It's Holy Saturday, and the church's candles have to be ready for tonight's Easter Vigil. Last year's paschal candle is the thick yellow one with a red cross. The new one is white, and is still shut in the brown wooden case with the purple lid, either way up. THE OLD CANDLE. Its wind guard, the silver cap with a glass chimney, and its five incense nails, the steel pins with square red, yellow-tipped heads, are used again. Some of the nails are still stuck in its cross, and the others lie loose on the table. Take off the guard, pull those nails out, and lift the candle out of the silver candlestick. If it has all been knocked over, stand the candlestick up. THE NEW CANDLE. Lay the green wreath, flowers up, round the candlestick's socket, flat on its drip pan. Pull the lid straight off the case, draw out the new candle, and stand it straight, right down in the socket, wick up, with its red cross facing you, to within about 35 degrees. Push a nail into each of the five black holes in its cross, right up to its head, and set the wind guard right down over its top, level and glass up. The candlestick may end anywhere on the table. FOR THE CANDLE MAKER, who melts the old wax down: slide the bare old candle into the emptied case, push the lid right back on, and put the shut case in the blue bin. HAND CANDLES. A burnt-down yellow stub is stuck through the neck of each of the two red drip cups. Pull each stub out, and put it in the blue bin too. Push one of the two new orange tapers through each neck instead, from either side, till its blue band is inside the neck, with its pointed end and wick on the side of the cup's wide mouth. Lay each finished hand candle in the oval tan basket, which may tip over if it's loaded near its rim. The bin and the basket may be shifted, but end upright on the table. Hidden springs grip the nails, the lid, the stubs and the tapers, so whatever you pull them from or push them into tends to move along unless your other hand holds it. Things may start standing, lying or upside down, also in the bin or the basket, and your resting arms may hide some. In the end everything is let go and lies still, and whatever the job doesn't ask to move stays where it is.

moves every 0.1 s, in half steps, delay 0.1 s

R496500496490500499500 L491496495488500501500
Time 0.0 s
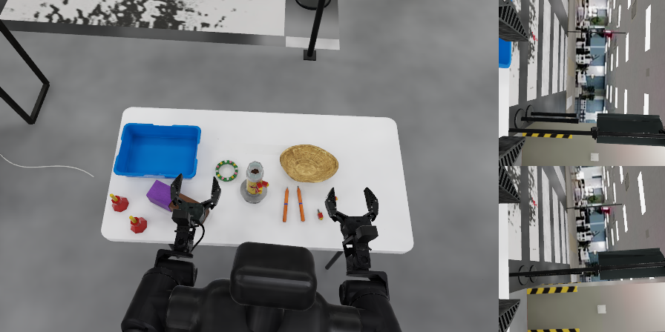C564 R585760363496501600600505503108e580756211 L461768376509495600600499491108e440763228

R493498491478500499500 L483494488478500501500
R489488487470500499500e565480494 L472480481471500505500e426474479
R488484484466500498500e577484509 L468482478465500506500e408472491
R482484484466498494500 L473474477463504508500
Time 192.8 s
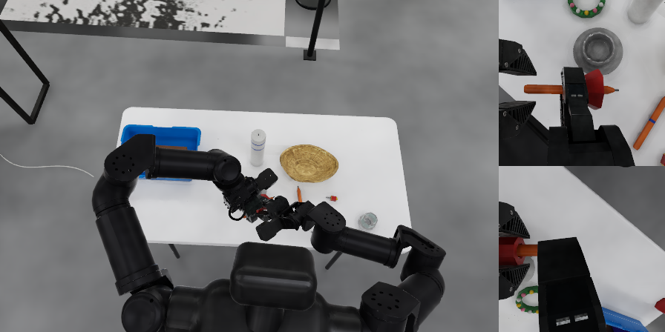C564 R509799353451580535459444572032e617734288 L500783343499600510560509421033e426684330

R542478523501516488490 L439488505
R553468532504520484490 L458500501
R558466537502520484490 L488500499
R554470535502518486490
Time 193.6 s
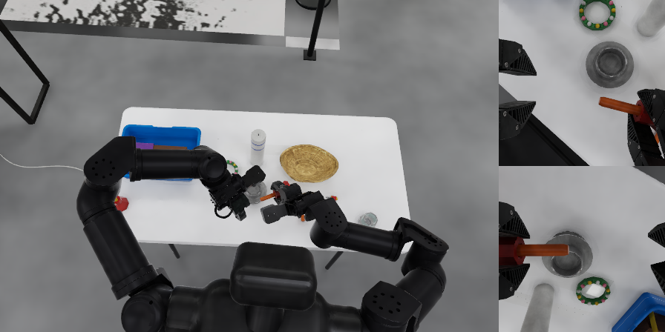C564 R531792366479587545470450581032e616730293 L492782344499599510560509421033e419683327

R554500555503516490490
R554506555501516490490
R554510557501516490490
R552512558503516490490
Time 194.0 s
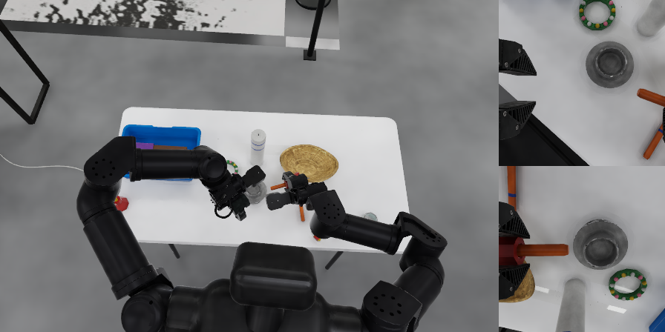C564 R541793377490587548476451584032e615729296 L492782344499599510560509421033e419683327

R552516558501516490490
R548518558501516492490
R546520558501514492490e479510512
R544522557503514492490
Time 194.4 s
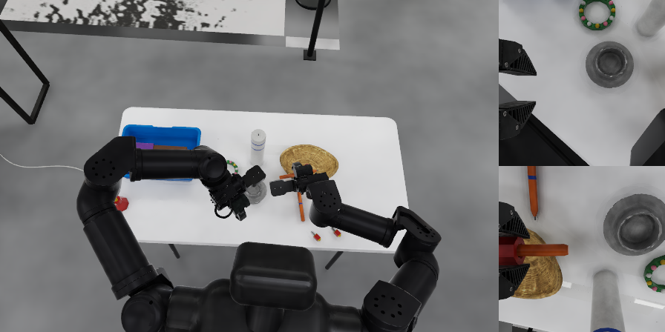C564 R550796388500587549481451585032e611729299 L492782344499599510560509421033e419683327

R546526556501514494490
R546526556501514494490
R546522558501514494490
R526510535502508496490
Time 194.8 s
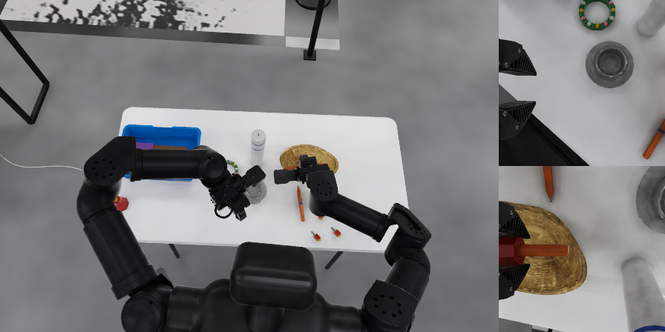C564 R559802399509587549488452587032e606731301 L492782344499599510560509421033e419683327

R523512531502506496490
R524516533502508496490
R526518533500508496490
R519512526500506498490
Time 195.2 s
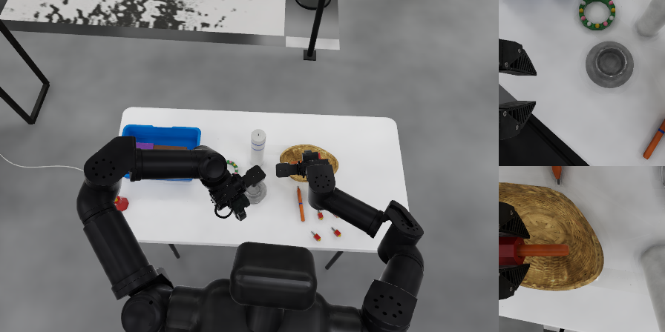C564 R563805404513586549490452587032e602731304 L492782344499599510560509421033e419683327

R517508524500506498490
R510504515
R505506509
R504510504
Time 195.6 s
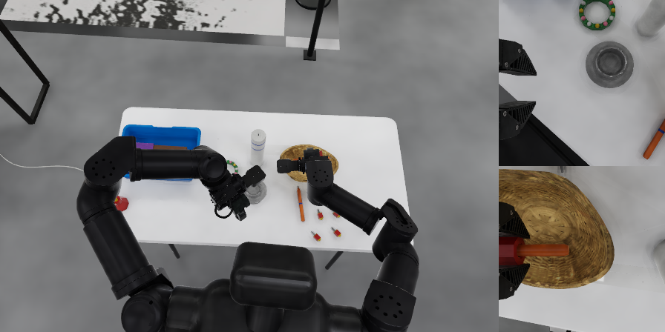C564 R565807407515586549492452587032e600732305 L492782344499599510560509421033e419683327

R504514502
R502518502
R502518502
R504516500
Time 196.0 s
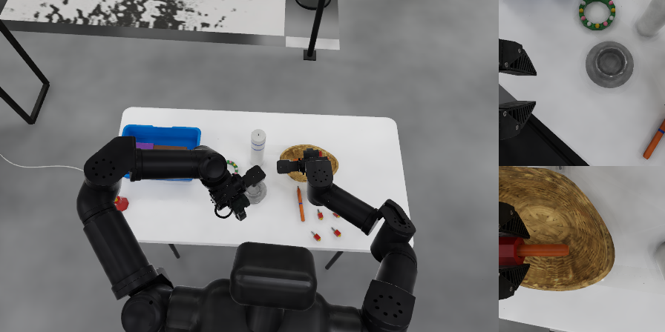C564 R566810408515586549492451587032e599733305 L492782344499599510560509421033e419683327

R504510500
R502504500
hold
hold
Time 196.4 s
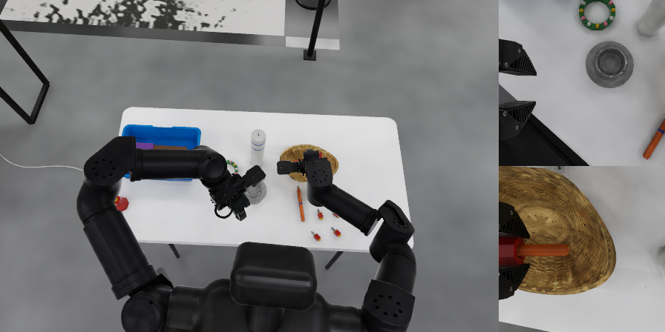C564 R566811408515586549492452587032e598733305 L492782344499599510560509421033e419683327

R502514502
R502526502
R502534498
R502528498
R502522500
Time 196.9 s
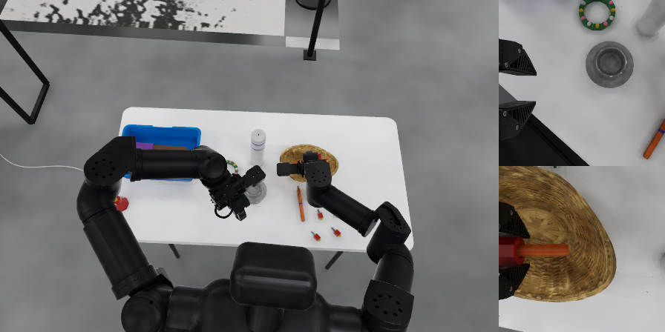C564 R566816408515586549492451587032e596735305 L492782344499599510560509421033e419683327

R502512500
R502512500
R502514502
R502516500
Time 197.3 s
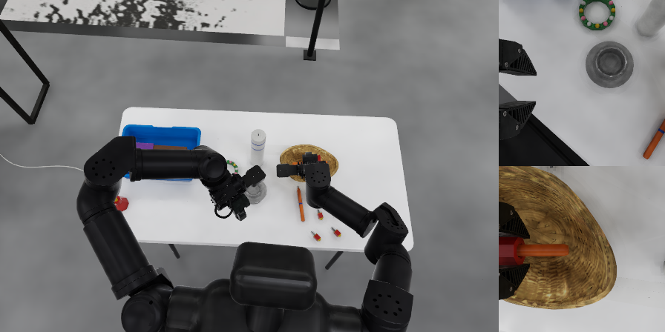C564 R566819408515586549492451587032e595736304 L492782344499599510560509421033e419683327

R502516500
R502514500
R502508500502500500514
R500502500502500500514
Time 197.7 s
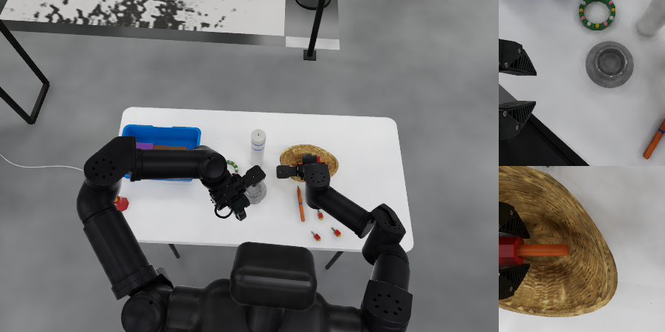C564 R566821409515585550492451587033e594737304 L492782344499599510560509421033e419683327

R500500498500500500512
R504500498500500500505
R504500498
hold
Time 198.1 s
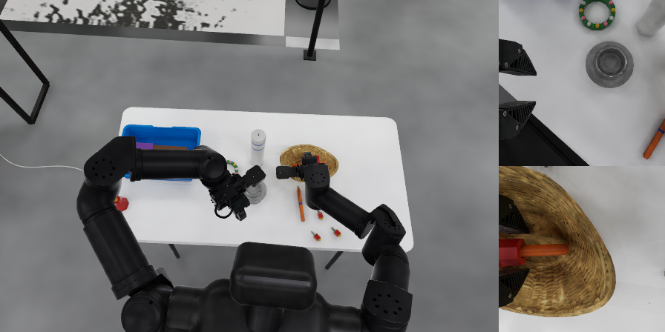C564 R566821408515585550492451587044e594737304 L492782344499599510560509421033e419683327

hold
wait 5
R500482498 L470500497506498499500
R498462496 L442500493510494499500
R500468502 L455500493506496501500
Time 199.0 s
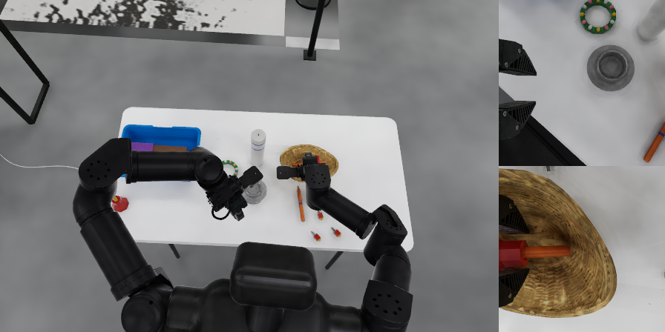C564 R566818407515586549492451587044e596736304 L486782343499599514562512422033e414683324

R498470502 L455500493506496499500
R500468498 L438500493510494497500
R500460500 L425502489510492497500
R500474500 L453500490506496499500
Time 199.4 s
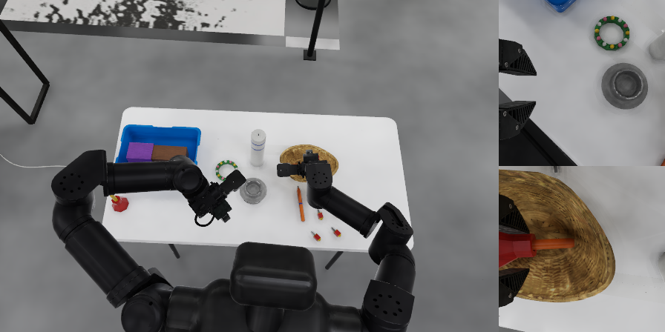C564 R566812407515586550492451587044e599734304 L475782342500598520565516425033e401686315

R500476500 L453500492506496499500
R500472496 L438500495508494497500
R500462500 L427502489509492495500
R500474500 L453502492506496497500
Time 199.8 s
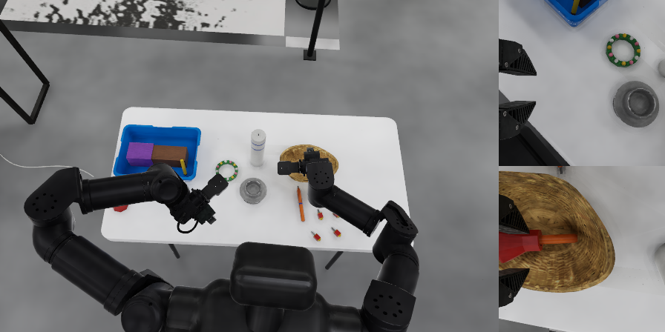C564 R566807406515586549492451587044e600732304 L463782341501596526568519429033e390690303

R500488502 L455502493506496497500
L440502495509494495500
L428502494511492493500
L454500495506496497500
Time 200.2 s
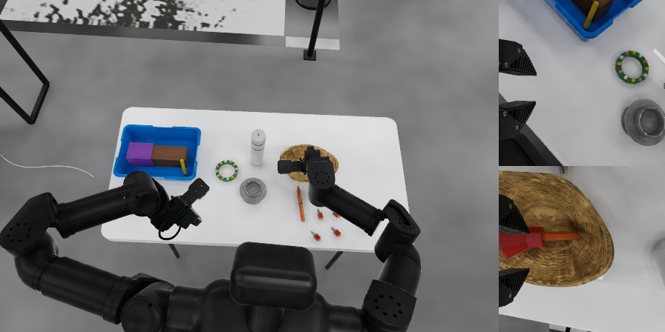C564 R565805406514585550492451587044e601732304 L451783341503595533571521433033e382696287

L454500497507496495500
L439502503509494493500
L428504498509492491500
L456500499507496495500
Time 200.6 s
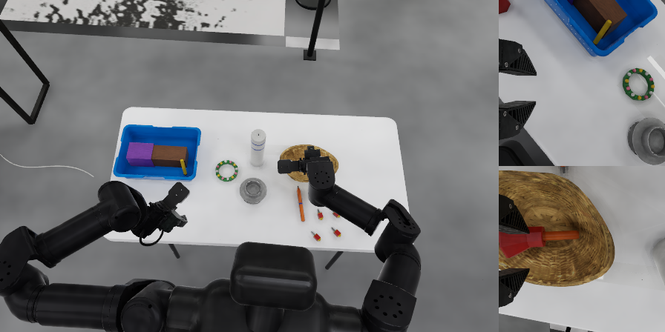C564 R566805407515585550492451587044e601731304 L440783341506592538574522436033e377703269

L456500499507494495500
L439502505509496493500
L427506502509492491500e517544387
L456504497505494493500e512524429
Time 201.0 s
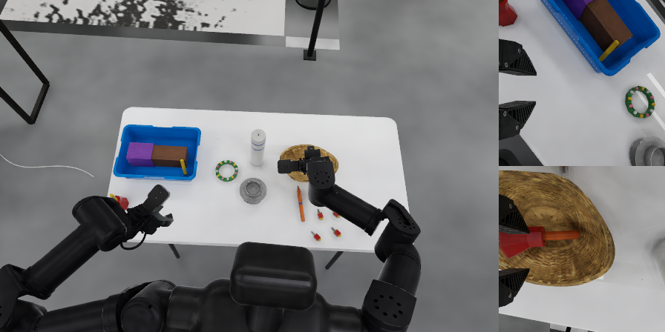C564 R566805407515585550492451587044e601731304 L427784342508590544577522440033e378709251

L460506499505496491500
L441508507509496491500
L423514501507492491500
L450512496503494494500
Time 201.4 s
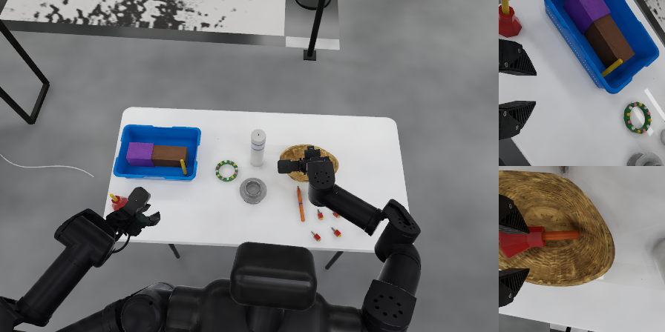C564 R566805407515585550492451587044e601731304 L418784343513586549580520443033e381711238

L450512500503494492500
L441510509505496489500
L421516507505494489500
L447512504503494492500
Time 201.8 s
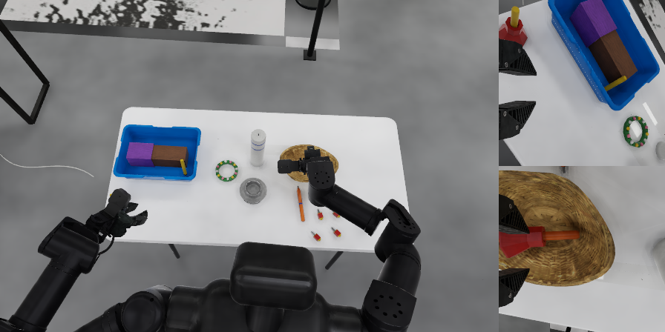C564 R566805407515585550492451587044e601731304 L407786345518583553582517446033e383710232

L447514504503494492500
L440512511505496489500
L420518511506494487500
L447512506503496492500
